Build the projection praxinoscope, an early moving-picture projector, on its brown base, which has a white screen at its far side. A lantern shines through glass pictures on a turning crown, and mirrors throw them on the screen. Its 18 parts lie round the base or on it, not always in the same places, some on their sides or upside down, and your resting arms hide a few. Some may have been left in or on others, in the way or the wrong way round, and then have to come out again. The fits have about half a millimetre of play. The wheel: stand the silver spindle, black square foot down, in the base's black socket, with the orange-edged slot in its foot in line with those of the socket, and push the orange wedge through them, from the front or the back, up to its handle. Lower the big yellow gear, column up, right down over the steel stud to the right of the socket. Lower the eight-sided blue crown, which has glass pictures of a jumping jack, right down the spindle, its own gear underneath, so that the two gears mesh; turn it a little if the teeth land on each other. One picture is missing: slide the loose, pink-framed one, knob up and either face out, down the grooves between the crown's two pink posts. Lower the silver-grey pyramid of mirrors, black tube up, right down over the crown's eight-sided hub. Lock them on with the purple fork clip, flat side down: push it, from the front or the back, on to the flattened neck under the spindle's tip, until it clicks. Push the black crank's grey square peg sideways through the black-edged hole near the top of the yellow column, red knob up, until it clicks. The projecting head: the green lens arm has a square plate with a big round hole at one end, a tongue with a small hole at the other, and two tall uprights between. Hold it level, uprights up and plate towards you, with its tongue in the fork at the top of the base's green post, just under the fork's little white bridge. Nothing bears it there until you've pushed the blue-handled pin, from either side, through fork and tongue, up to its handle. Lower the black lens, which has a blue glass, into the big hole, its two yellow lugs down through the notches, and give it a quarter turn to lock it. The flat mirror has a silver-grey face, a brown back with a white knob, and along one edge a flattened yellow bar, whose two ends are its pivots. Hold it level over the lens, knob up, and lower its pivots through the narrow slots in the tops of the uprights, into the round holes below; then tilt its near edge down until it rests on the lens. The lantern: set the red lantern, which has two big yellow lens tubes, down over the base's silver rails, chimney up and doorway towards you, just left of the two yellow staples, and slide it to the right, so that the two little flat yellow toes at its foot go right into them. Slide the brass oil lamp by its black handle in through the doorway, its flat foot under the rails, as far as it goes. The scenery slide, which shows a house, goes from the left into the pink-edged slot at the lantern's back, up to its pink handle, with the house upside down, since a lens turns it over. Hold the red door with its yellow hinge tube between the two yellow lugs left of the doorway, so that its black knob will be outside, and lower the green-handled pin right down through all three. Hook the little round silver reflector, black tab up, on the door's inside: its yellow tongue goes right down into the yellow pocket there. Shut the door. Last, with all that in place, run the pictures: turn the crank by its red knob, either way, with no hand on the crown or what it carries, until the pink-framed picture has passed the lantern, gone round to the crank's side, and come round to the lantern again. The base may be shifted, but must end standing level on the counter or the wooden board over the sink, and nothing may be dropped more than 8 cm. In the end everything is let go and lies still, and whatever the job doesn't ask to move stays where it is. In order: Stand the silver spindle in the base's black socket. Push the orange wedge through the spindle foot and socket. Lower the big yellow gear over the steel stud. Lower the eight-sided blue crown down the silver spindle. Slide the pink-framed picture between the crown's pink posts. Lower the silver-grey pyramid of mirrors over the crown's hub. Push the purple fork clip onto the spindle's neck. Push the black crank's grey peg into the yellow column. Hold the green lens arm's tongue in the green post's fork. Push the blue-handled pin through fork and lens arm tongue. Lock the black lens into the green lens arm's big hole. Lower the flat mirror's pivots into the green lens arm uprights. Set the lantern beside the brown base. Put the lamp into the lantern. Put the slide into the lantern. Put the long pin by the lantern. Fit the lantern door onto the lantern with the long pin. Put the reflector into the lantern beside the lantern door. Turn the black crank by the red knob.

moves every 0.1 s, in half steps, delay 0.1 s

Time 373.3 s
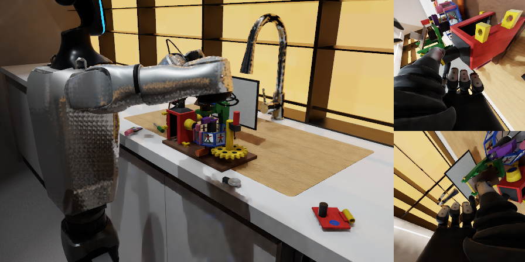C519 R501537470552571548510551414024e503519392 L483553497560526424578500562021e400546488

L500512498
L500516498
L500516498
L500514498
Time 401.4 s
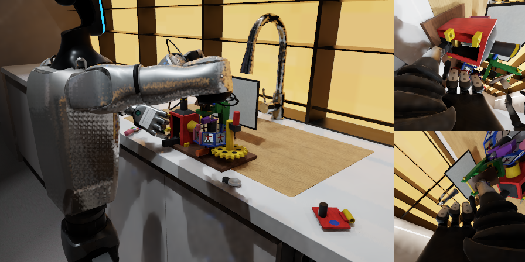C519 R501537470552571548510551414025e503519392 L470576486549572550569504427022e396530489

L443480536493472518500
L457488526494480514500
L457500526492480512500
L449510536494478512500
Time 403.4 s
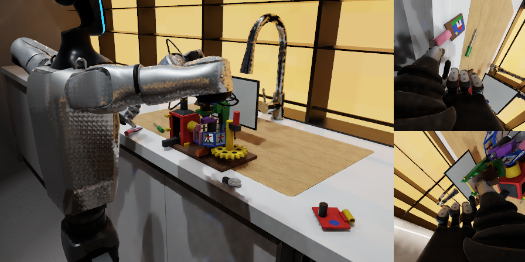C519 R501537470552571548510551414025e503519392 L440577506500585552593519468022e384517480

L484506509498494504500
L490504506
L492504504
L492504504
L492504504
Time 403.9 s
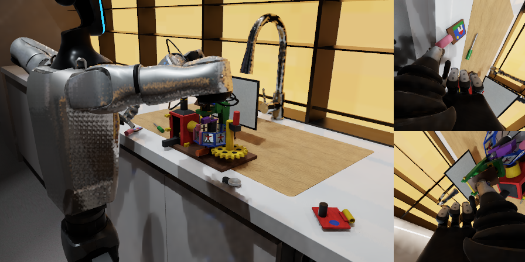C519 R501537470552571548510551414025e503519392 L439578507498586552593521470022e384517479

L492504504
L496502502
hold
hold
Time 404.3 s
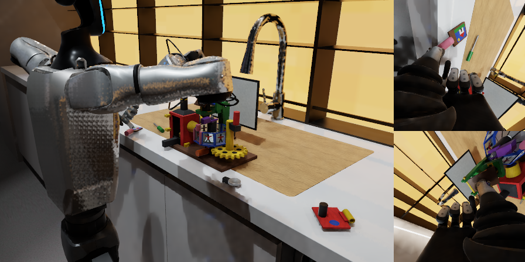C519 R501537470552571548510551414025e503519392 L438578507497586551593521471022e384517480

hold
L498514510
L499524516
L499520516
L500516514
L500516512
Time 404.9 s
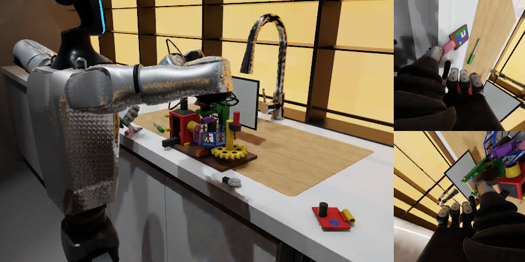C519 R501537470552571548510551414025e503519392 L438581509496586551594521472022e385519481

L500516508
L500514508
L502514508
L502512508
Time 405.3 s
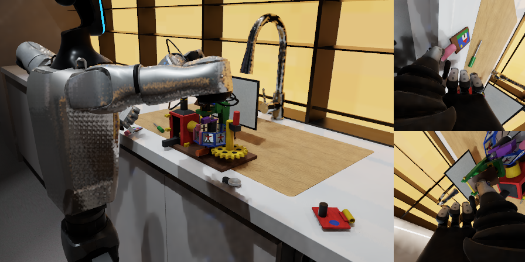C519 R501537470552571548510551414025e503519392 L438584511496586551594521472022e386520482

L500510506
L500510506
L502508504
L502506504
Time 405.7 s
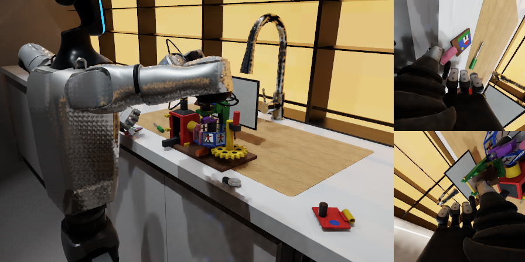C519 R501537470552571548510551414025e503519392 L438586512496586551594521472022e386522483

L502504502
hold
L502502500500500500476
L502500498500502500476
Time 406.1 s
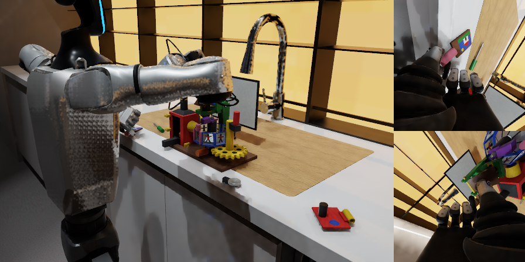C519 R501537470552571548510551414025e503519392 L438586513496586551594521472014e387522483

L502500498500502500489
L502500498500502500489
L502500498500500500489
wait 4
L500490500
L500478500
L500470500
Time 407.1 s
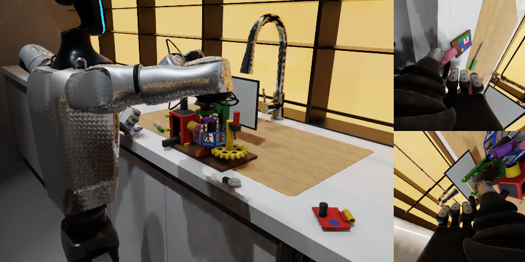C519 R501537470552571548510551414025e503519392 L438586513496586552594521472014e387522483

L500466500
L500478500
L500488498
L500496500
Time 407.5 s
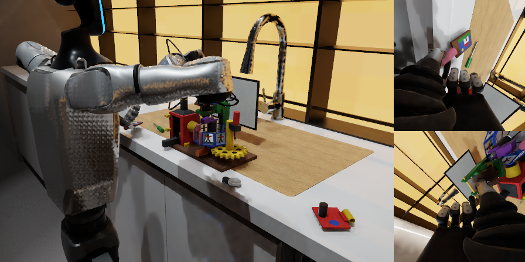C519 R501537470552571548510551414025e503519392 L438581513496586551593521472014e385520482

hold
hold
hold
hold
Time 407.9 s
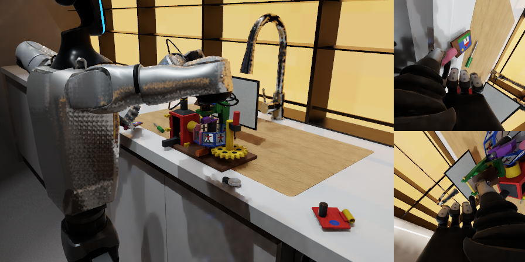C519 R501537470552571548510551414025e503519392 L438581512496586551594521472014e385520482

hold
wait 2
L508492508500496486490
L516484513499492470490
L519480519501486460490
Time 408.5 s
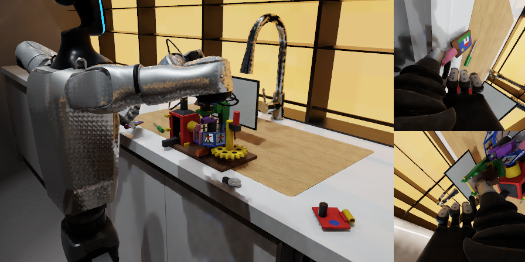C519 R501537470552571548510551414025e503519392 L439580513500586551595516472014e385520482

L519480521499484458490
L521480521499484458490
L519482519497484458490
L519484517497484458490
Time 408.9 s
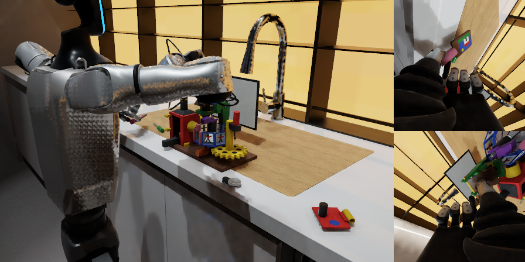C519 R501537470552571548510551414025e503519392 L443577516517585550598492481014e385521482

L519484515495484458490
L517484515495482458490
L515484516495482458490
L514486514493482458490
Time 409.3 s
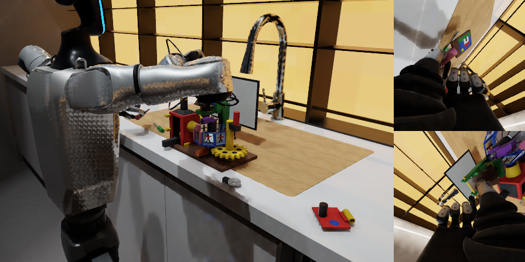C519 R501537470552571548510551414025e503519392 L447574518534580549594466491014e387524484

L514486512493482460490
L512488512491480460490
L512488512491480460490
L514488510489482460490
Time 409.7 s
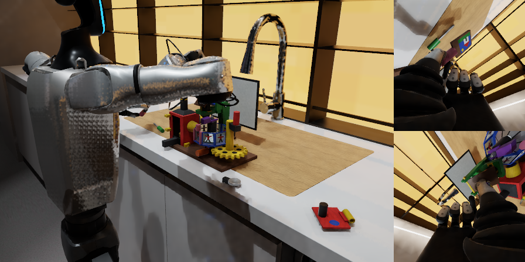C519 R501537470552571548510551414025e503519392 L450572520549572549581441505014e389529486

L514486510489482460490
L512486510489482462490
L512486508487480462490
L512488508485480463490
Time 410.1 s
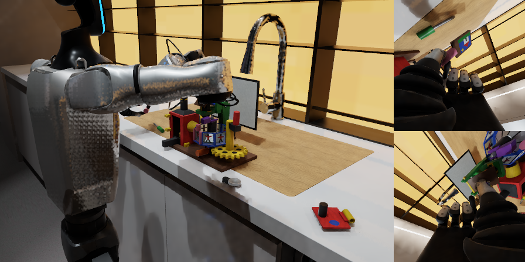C519 R501537470552571548510551414025e503519392 L453569521560563550563425519014e391534487

L512488506485482463490
L514488506485482463490
L514488506483482465490
L512488506481482465490
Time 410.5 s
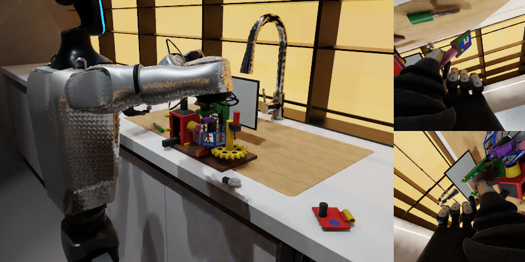C519 R501537470552571548510551414025e503519392 L455568522566555551544416533014e394539487

L512488506481482465490
L514488502481484465490
L512488502479484465490e506540490
L512488504477484467490e506540488
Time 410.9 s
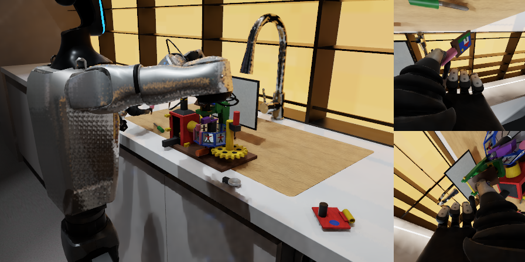C519 R501537470552571548510551414025e503519392 L458567523571547552519415550014e396545487

L514482504477484465490
L516478505479484465490
L512486502477484467490
L510488502475486469490
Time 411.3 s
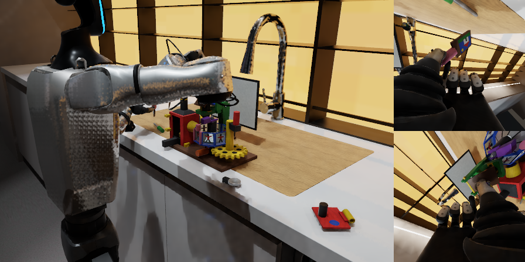C519 R501537470552571548510551414025e503519392 L459566524574541554498422562014e398551485

L512488502473486469490
L512490502473486469490e517538481
L512490502471488469490e519542479
L506484502485492480490
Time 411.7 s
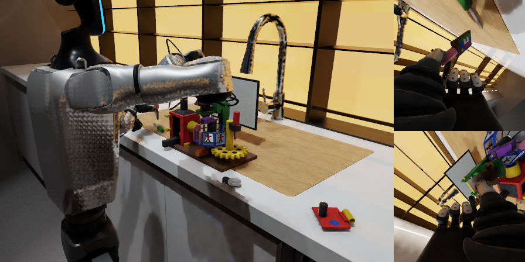C519 R501537470552571548510551414025e503519392 L461566525575538554478437575014e401556483

L504480502498498490490
L506488496
L508492494
L508492492
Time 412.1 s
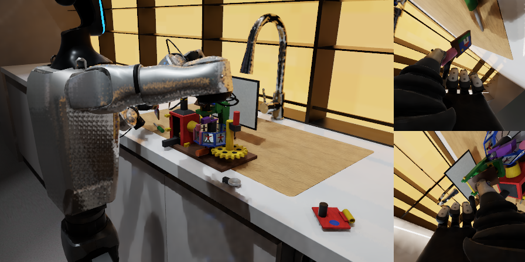C519 R501537470552571548510551414025e503519392 L461564526576536555472442577014e402558482

L508492492
L506494494
L504498498
L502500498
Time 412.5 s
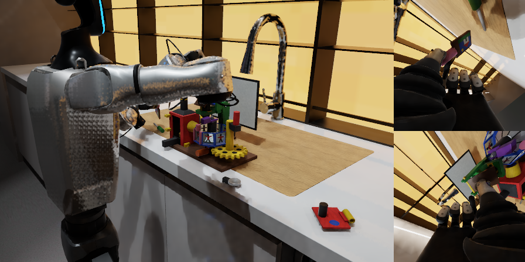C519 R501537470552571548510551414025e503519392 L462563526577535554472442577014e402559482

hold
L504498500490496488490
L506498502477492479490
L504498506467488473490
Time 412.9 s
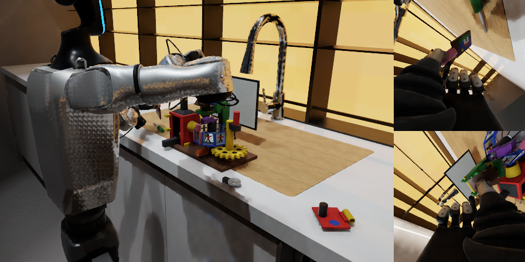C519 R501537470552571548510551414025e503519392 L463564525577534553470445578014e403559481

L502496508465486473490
L504496506465488473490
L504496506465488473490e531522483
L504498506463490473490e533520483
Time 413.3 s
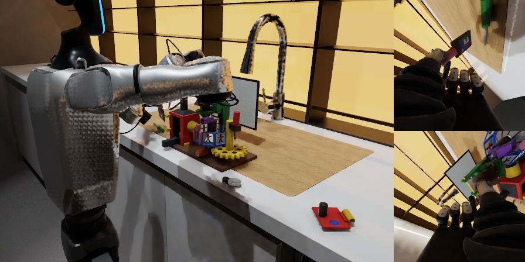C519 R501537470552571548510551414025e503519392 L464563526579532552457469585014e407562479

L504498508463492475490
L502498508463494475490
L506504504461496475490
L508506500461496475490
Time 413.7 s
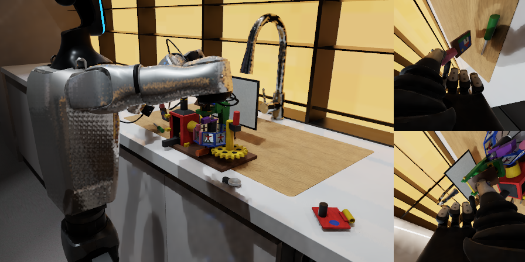C519 R501537470552571548510551414025e503519392 L465562527581530550449495586014e413565477

L508506500461498477490
L508508500461500477490
L508506500461502477490
L512508496459504475490
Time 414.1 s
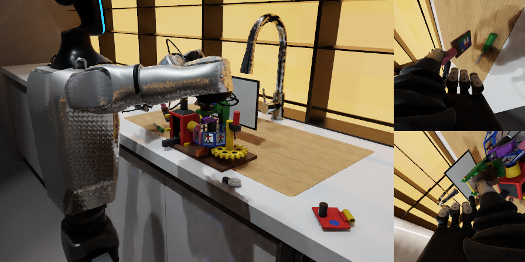C519 R501537470552571548510551414025e503519392 L465563528585528545448525582014e420565476

L514508494459504475490
L516510493459506475490
L514508494461508477490
L516510491461510477490
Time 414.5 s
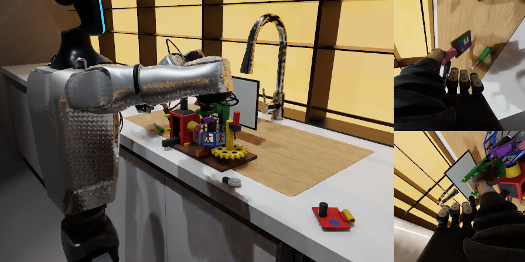C519 R501537470552571548510551414025e503519392 L466564529589525539454552572014e425563477

L518510489461512475490
L520508487461512473490e503484516
L522506487463514473490e495484518
L526504485463516471490
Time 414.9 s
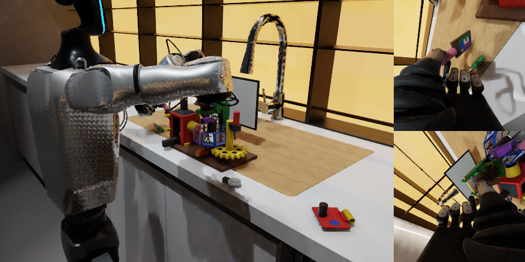C519 R501537470552571548510551414025e503519392 L466566529593520531465573559014e427561479

L526502485463514471490
L522504485465516471490
L521504483465516469490e473488519
L521504483467518469490e463488519
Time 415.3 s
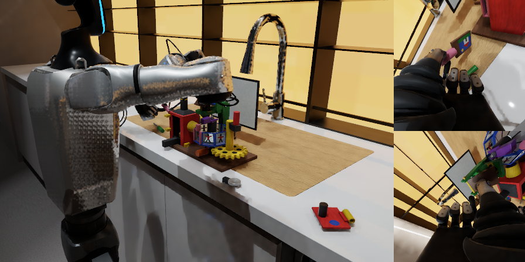C519 R501537470552571548510551414025e503519392 L468568529596512524478587544014e425558481

L527504481467518467490
L529504479469518467490
L523504481471516471490
L516504485477512479490
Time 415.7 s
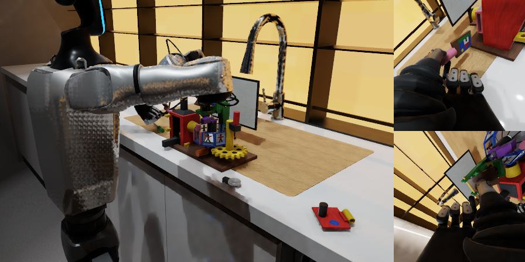C519 R501537470552571548510551414025e503519392 L470570527599498515497596527014e420556484

L514504488483510483490e474488511
L516500487485510482490e476488511
L518498487485510480490
L519500483483512479490
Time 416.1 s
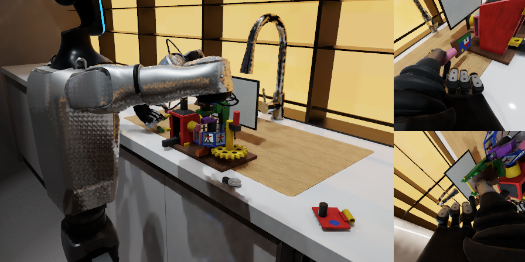C519 R501537470552571548510551414025e503519392 L471572526599491512507599516014e416555486

L512496492490508486490
L508494496496504492490
L508490496
L506488498
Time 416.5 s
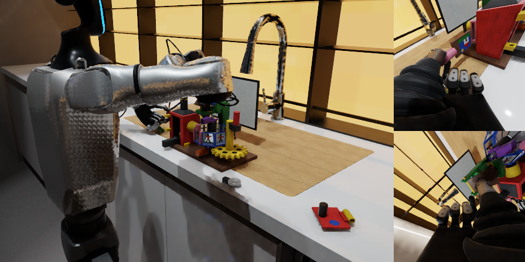C519 R501537470552571548510551414025e503519392 L472574525599486510513599509014e415553486

L506490496
L506490496
L506490496
L504494498
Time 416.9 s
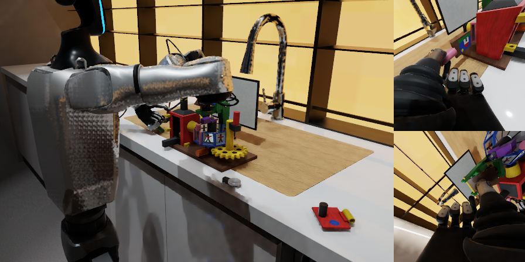C519 R501537470552571548510551414025e503519392 L472573525598485509514599509014e415553486

L502496500
hold
hold
hold
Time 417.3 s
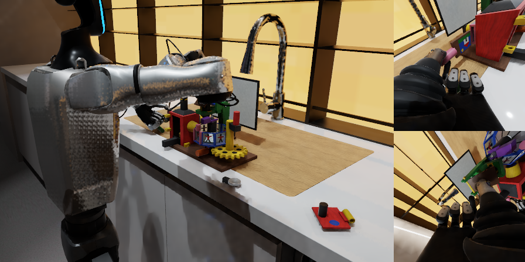C519 R501537470552571548510551414025e503519392 L473572525598484509515598509014e416553486

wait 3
L502500494498498502490
L504498490
L502496492
L500500496
L498504496
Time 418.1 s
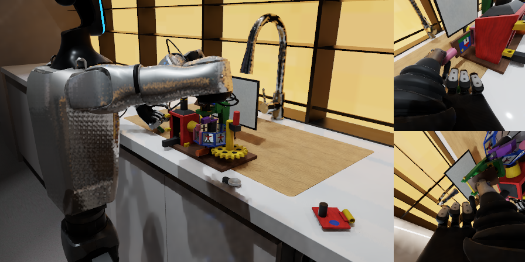C519 R501537470552571548510551414025e503519392 L473572524598484510515598509014e416554486

L500504496
L500504496
L500504496
hold
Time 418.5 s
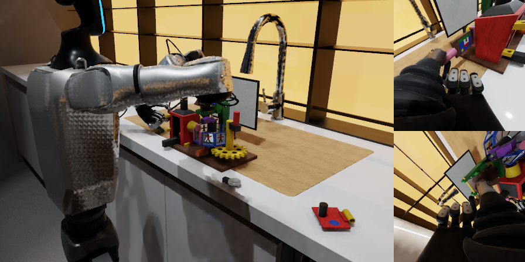C519 R501537470552571548510551414025e503519392 L473572524598484510515599509014e416555486

hold
L500504498498500500490
L500504498
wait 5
L502502498498500500490
hold
L502500498
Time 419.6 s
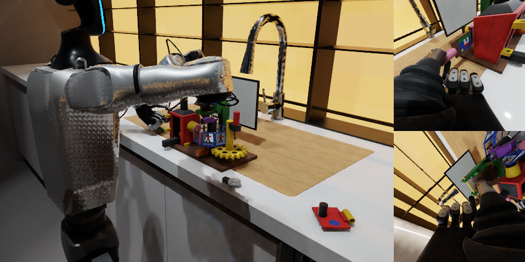C519 R501537470552571548510551414025e503519392 L473573523598485510514599508014e416555485

L502498498
L504498496e490498502
L502498498e490498502
L504498498
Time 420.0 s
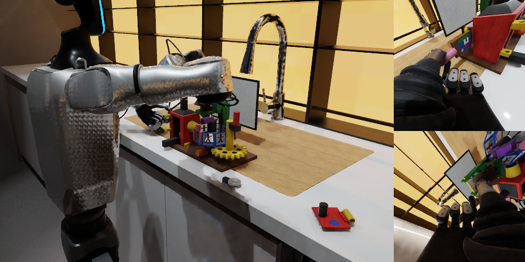C519 R501537470552571548510551414025e503519392 L473573523598485510514599507014e416555485

L506498498
L504498498
L504498496
L506498496
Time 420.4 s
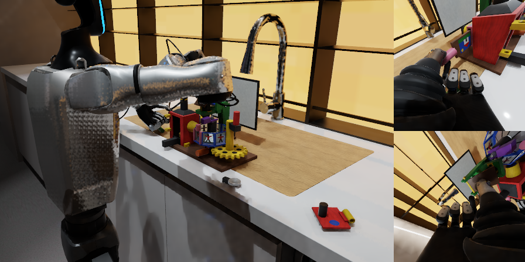C519 R501537470552571548510551414025e503519392 L474573523598485510514599507014e415555485

L508498494
L508500492
L510500490
L510500488
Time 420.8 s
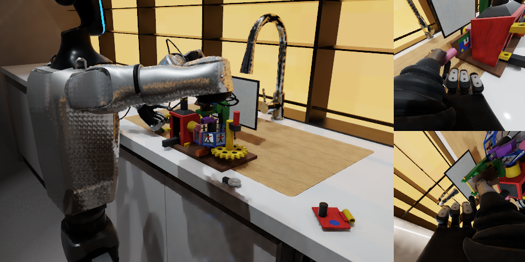C519 R501537470552571548510551414025e503519392 L475572521598484510515599507014e416557484

L506500492
L506500492
L508500490
L508500492
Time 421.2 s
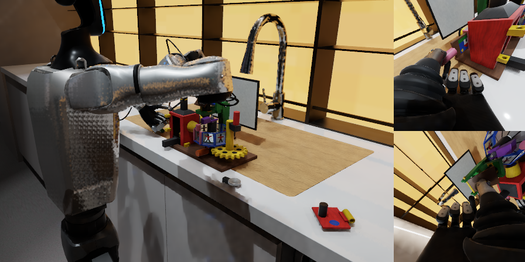C519 R501537470552571548510551414025e503519392 L477572520598484510515599507014e417558483

L506500492
L508500490
L508500492
L508498492
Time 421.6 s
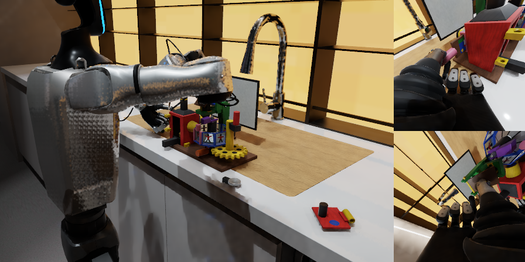C519 R501537470552571548510551414025e503519392 L478572518598484510515599507014e418559482

L508500490
L506500492
L508498492
L510498490e518508489
